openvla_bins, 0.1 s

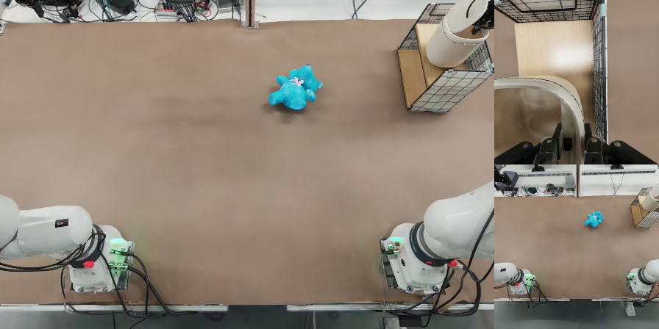R 765 -439 959, 6 37 93, 100 3 -7, 24. Camera 1048, -1 -35 -94

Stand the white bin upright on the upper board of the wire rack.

130 131 134 128 128 128 0
